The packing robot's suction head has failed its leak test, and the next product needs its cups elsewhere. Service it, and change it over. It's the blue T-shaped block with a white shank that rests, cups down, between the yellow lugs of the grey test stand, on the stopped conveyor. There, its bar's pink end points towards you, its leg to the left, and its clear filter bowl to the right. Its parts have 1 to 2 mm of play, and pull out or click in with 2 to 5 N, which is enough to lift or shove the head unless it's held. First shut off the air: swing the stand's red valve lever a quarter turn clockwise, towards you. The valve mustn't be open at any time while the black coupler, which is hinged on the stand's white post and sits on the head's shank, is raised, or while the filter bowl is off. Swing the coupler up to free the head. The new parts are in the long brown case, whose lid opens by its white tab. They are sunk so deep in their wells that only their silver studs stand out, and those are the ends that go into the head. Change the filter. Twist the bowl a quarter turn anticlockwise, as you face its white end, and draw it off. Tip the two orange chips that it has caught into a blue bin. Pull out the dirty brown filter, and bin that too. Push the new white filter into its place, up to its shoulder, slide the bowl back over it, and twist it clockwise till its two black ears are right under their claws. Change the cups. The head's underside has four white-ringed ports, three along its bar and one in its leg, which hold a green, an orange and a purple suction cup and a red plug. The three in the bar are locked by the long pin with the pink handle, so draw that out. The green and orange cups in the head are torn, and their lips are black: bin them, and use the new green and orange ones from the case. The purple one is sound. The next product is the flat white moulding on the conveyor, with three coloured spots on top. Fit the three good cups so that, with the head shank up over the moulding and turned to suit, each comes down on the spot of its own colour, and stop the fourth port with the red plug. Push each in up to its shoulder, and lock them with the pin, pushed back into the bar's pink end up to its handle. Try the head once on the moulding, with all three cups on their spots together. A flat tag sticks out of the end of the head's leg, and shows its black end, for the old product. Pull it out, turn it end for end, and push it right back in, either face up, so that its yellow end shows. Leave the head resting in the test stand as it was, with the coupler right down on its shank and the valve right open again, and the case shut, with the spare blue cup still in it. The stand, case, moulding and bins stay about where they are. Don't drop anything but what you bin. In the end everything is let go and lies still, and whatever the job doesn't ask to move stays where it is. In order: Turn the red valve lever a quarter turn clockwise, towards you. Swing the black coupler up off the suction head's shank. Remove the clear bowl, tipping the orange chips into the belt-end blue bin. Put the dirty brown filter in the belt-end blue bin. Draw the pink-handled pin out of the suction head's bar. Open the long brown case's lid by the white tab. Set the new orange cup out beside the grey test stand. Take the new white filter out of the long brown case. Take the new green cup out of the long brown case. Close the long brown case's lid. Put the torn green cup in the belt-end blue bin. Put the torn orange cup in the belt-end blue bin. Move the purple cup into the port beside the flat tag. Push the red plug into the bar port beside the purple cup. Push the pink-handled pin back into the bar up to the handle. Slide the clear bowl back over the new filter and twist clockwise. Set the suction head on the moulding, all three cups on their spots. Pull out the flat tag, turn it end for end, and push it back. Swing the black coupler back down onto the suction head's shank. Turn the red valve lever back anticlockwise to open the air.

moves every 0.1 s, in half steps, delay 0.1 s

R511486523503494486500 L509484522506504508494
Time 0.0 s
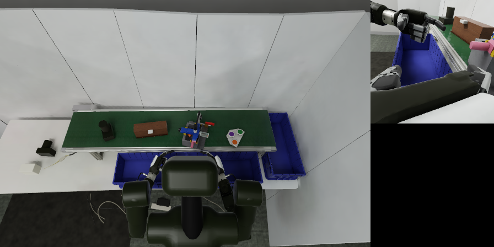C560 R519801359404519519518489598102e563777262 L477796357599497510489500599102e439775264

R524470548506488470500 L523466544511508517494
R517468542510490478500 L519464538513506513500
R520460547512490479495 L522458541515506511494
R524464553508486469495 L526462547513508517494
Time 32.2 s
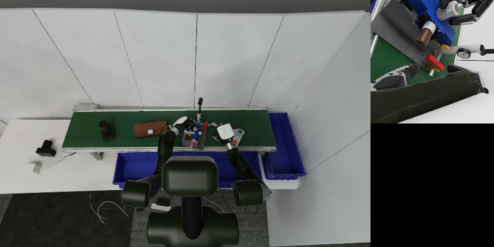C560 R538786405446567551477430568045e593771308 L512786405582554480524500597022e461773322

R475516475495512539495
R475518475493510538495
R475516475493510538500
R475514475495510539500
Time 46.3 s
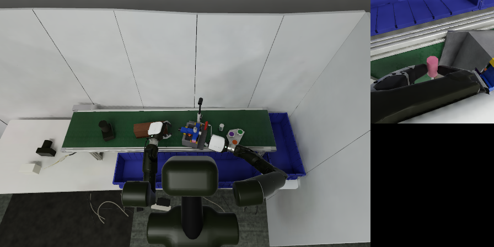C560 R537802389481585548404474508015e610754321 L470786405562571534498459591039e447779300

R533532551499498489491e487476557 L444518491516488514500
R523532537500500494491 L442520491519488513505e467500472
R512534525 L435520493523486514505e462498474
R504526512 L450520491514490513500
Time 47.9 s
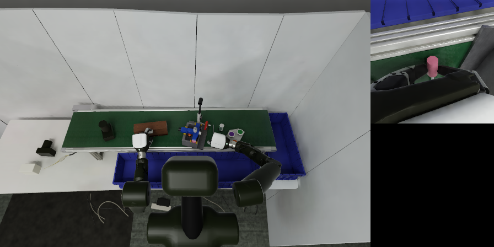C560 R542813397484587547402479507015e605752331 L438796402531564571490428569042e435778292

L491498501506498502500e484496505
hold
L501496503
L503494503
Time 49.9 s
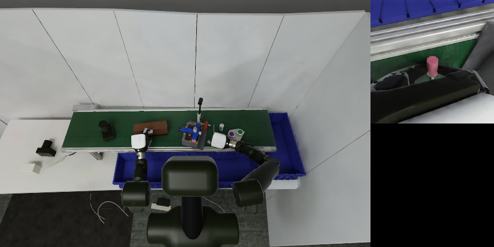C560 R542814399484586548403478507015e604752333 L436796402529562573490426567042e433778293

R500500500500500500491
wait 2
R499504497
R499502497500500500514 L498502518
R499500497500500500509 L496502537
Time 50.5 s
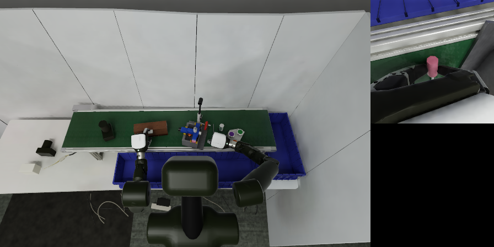C560 R542814399483586548403477507015e603752333 L436796402529562573490426567042e433778294

R501498498498500499512 L495502551
R500496500500500500510 L495500553
R500468500500500500513 L497474539493504502500
R502442501501500498511 L499448527486506504500
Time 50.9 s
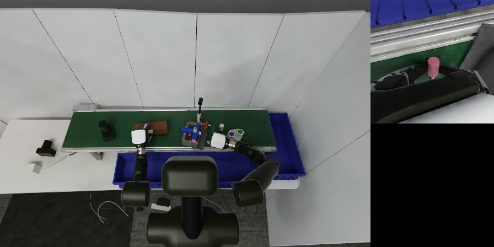C560 R541814398483586548403477506021e604751333 L436796411529564571490428568042e432777301

R502426488502500501510 L497430528486504504500
R500422477502500501507 L494426536486504504500
R497426465501498503506 L493436546486504504500e464480543
R499428460501498503505 L492442554488506504500
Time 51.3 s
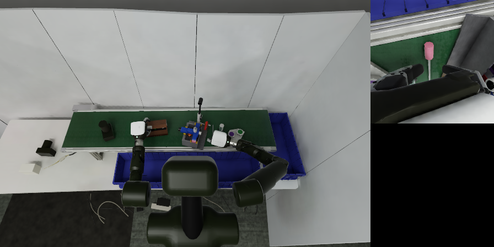C560 R541801395484586548403478507030e612745330 L436787416531574560494438578042e428775305

R502456469 L495458540494504504500
R501456471500500500506 L493468544492502504500
R501446465500502500505 L495478553486504504500
R498452474 L493480544492502504500
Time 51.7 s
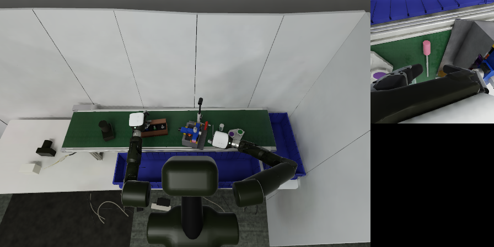C560 R541791388484586548403478506033e618739326 L435781424531579553498445583043e423771314

R499478489 L494486549492502504500
R502496501 L493500557486504504500
L491508563482504504500
L493508563484504503500
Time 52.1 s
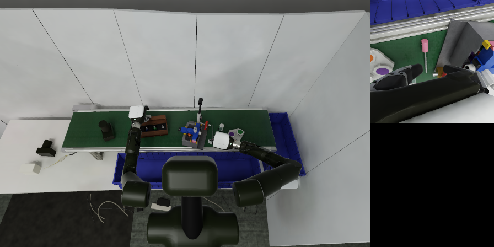C560 R541787386483586548403478506033e621737324 L434780434531584545501452588043e421765324

L497480533490504503500
L499450504
L494448485501506509500
L488462479501510515500
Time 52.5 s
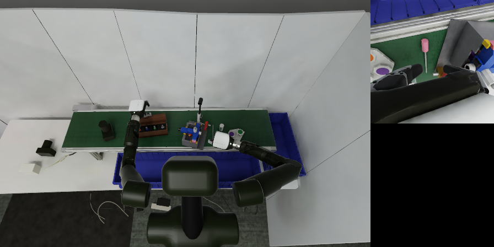C560 R541787386483586548403477506033e621737324 L434776439530587539505458591043e419760332

Re502492507 L477484473498516525496
Re502492507 L475498468496522530500
R501502496 L472506469495522532500
L472508471493522532500
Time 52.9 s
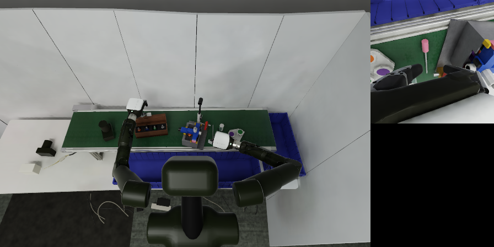C560 R541787386483586548403477507033e621736325 L430771434520591535522460589043e412757330

L474512472494522530495
L474514472496522530495
L474520472496522530500e444456490
L474524472496522530500e444450490
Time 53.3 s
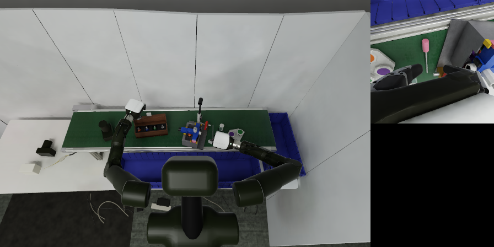C560 R542787386483586548403477507033e621736325 L426773429507595531543470585041e403751328

L470534471495520534494
L471534473495520532494
L477536475495520528495e467462497
L480534478496518524500e468458500
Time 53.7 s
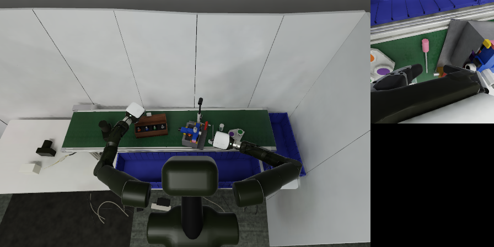C560 R542787386483586548403477507033e621736325 L422779424491595529560482578033e395744326

L478526484497514520500
L484516492498506512500
L487512494499504510500
L492514491499506510500e485470506
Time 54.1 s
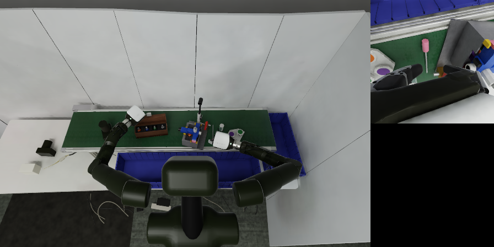C560 R542787386483586548403477507033e621736325 L419783421482594528567490573031e391739326

L492514491497508509500e482466509
L485512493498508512500
L489510496499506510500
L490512492499506510500
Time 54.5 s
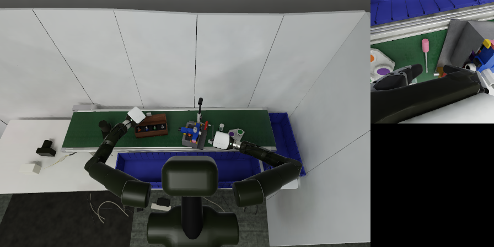C560 R542787386483586548403477507033e621736325 L418785420478593528571495570031e389735327

L494512494499504508500e492478506
L495508496e492478506
L494502500
L497498501
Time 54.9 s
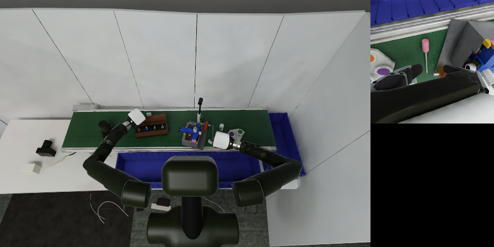C560 R542787386483586548403477507033e621736325 L417787418475593528573499568031e388732328

hold
hold
L498492499
L497486497
L495500496
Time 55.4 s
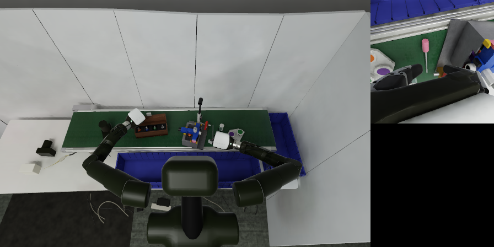C560 R542787386483586548403477507033e621736325 L417787418475592528573499568031e388731327

L495516496
L498522495e500492506
L494522494e498490506
L494524492
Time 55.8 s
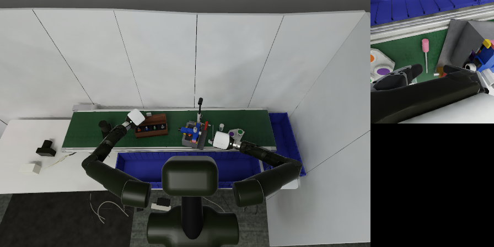C560 R542787386483586548403477507033e621736325 L417788418475592529573498568031e387731327

L492516497
L496514499
L497514497
L499512497
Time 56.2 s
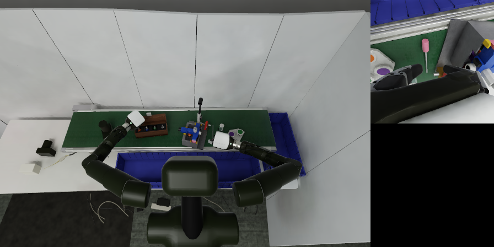C560 R542787386483586548403477507033e621736325 L416790417475592529573499568031e388730328

L499510497e501496504
L499506497e501494504
L498504499
hold
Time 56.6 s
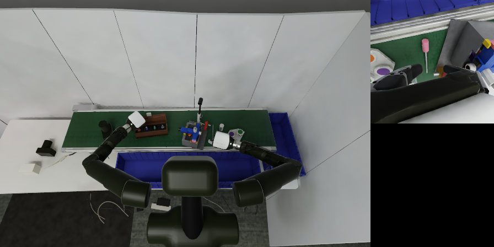C560 R542787386483586548403477507033e621736325 L416792417475592528573499568031e388730328

hold
hold
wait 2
L500514500
L500524500
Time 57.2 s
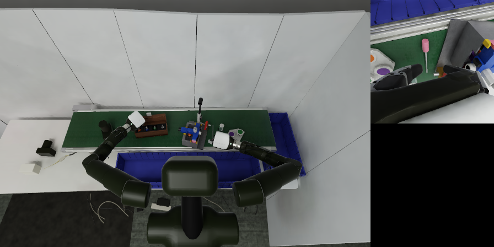C560 R542787386483586548403477507033e621736325 L416792417474592529573499568031e388731328

L501528498
L503528497498502499495
L501526496498502499495
L499524496
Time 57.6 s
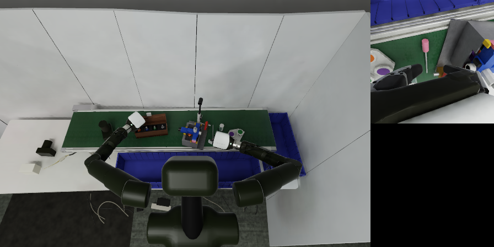C560 R542787386483586548403477507033e621736325 L415795418475592530573498568026e389732329

L502524494
L504524493
L504522493
L504514495e502498505
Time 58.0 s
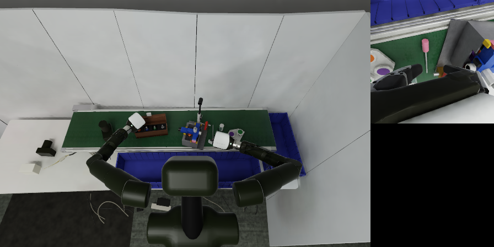C560 R542787386483586548403477507033e621736325 L415798418475592530573498568025e391734330

L502508494e501494504
L501504496499500502479
L502500501500500500479
hold
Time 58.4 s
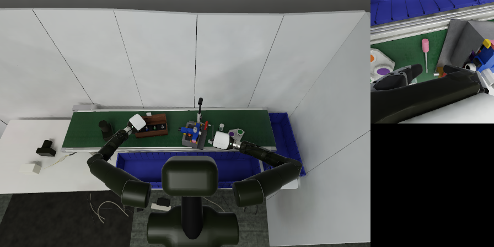C560 R542787386483586548403477507033e621736325 L416800417475592529573499568010e391734330

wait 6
L500486500
L500470500
L500450500
L499438502
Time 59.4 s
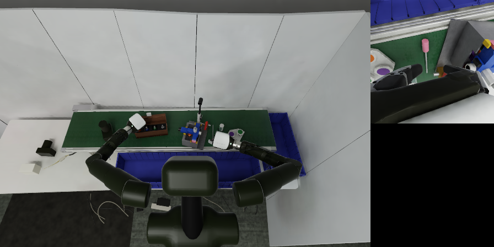C560 R542787386483586548403477507033e621736325 L416797417475593528573500568010e389732330

L499432504
L499432502
L513438479
L527442457
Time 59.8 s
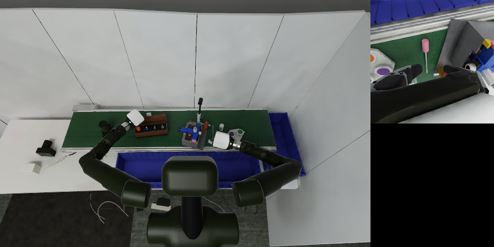C560 R542787386483586548403477507034e621736325 L416786416475593528573500568010e385725328

L534456461
L531476470
L539486484
L551490492
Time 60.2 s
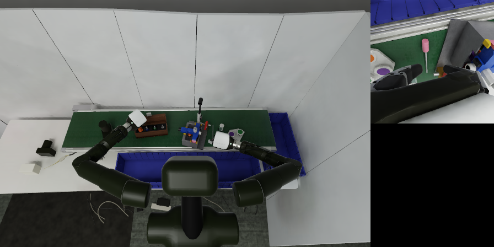C560 R542787386483586548403477507034e621736325 L422778410474593528574500568010e382721324

L567492502
L580496508
L564494509
L562500511
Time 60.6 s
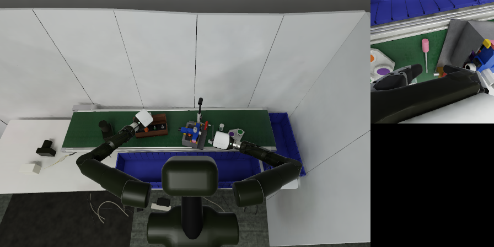C560 R542787386483586548403477507034e621736325 L433778410475593528573500568010e385724328

L566504516
L578504518
L587504519
L583504522e554550533
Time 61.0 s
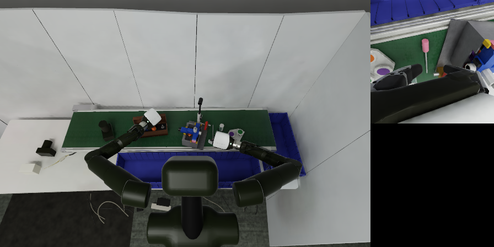C560 R542787386483586548403477507034e621736325 L445779412474593527573500569010e391729334

L581504523e559552531
L554504514
L550510515
L556512523
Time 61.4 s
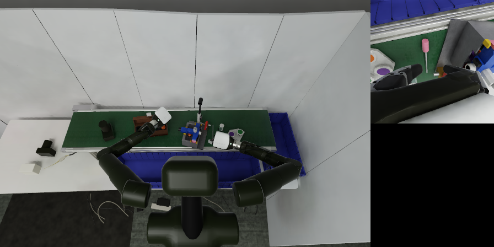C560 R542787386483586548403477507034e621736325 L459780416475593528574499568010e401737340

L557510524
L563512526e560534523
L561516531e566536523
L559522533
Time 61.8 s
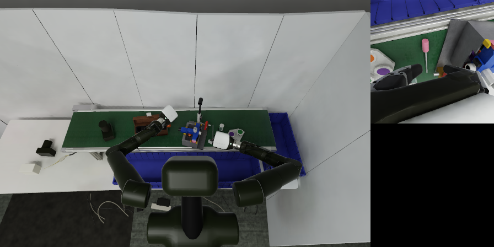C560 R542787386483586548403477507034e621736325 L469782421475592529574499568010e410741345

L550524532
L537526540
L531532546
L522540546
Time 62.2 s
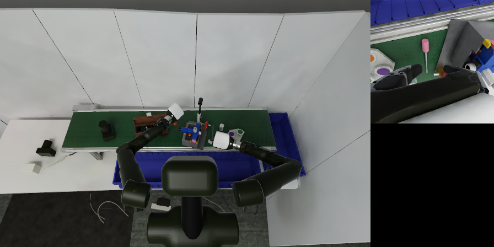C560 R542787386483586548403477507034e621736325 L477787428476593528573499568010e421744349

L517542537
L512532525
L506530513
L504528506
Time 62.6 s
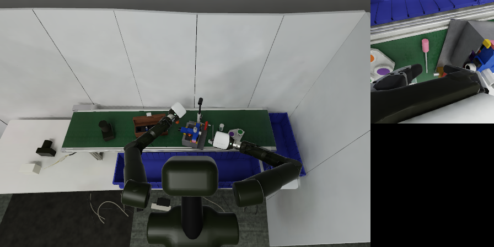C560 R542787386483586548403477507034e621736325 L480794434475593528573499568010e429745352

L502528501
L501526498
L501524498
L501522498
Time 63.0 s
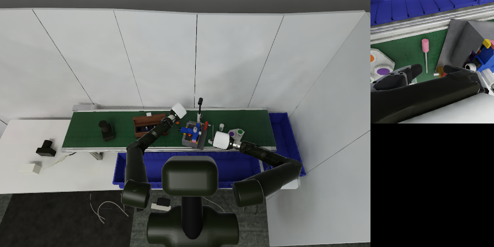C560 R542787386483586548403477507034e621736325 L481798435475593529573498568010e431746352

L501520496
L501520496
L501520496
L501514498
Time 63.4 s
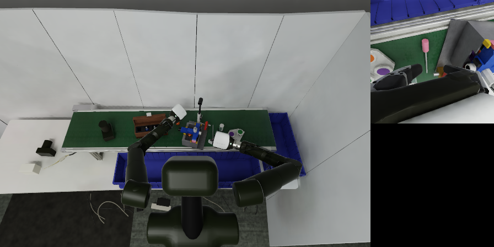C560 R542787386483586548403477507034e621736325 L481801435475593529573498568010e433747352

L501508498
L501504498
L501502498
hold
L501502498
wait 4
L503500499500500500514
L501502498500500500508
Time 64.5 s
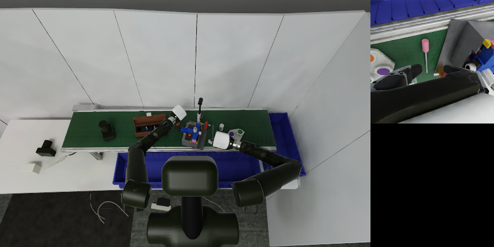C560 R542787386483586548403477507034e621736325 L480802435475593528573499568010e433748352

L501502498500500500515
L498500499500500500513
L504478493500500500508
L511458487500500500505
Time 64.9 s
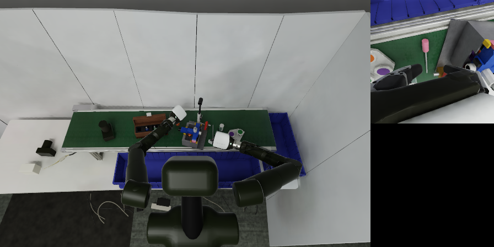C560 R542787386483586548403477507034e621736325 L481802434475593528573499568017e433748352

L501452484
L481456483
L450470481
L429486478
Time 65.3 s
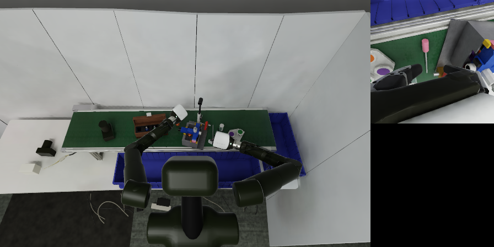C560 R542787386483586548403477507034e621736325 L481794430475593529575499566017e427746350

L439498481
L441498482
L446494479
L448494480
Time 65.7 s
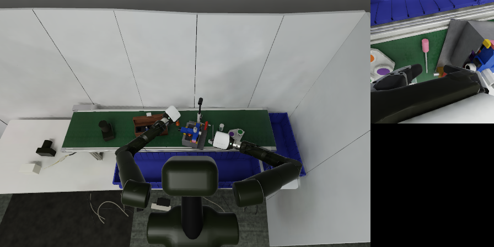C560 R542787386483586548403477507034e621736325 L470793427475592529574499568017e417746346

L461498489e474504478
L472498490e481504481
L474498489
L475498487
